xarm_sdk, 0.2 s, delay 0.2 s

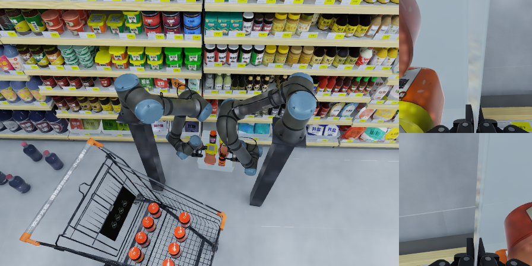R 243 -180 163, 33 6 -94, -3 100 5, 5. L 233 91 164, 33 -4 -94, -5 100 -6, 5. Camera -821 -81 1951, 56 9 -83, 16 -99 0
right.set_servo_cartesian([243.3, -180.4, 162.8, 176.8, 19.2, -179.4])
right.set_gripper_position(45)
left.set_servo_cartesian([233.5, 90.7, 163.9, -176.3, 18.9, -176.2])
left.set_gripper_position(45)

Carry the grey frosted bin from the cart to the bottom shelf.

right.set_servo_cartesian([258.0, -182.0, 158.8, 177.2, 19.2, -179.2])
right.set_gripper_position(2)
left.set_servo_cartesian([246.3, 90.9, 160.8, -176.7, 19.0, -176.0])
left.set_gripper_position(2)
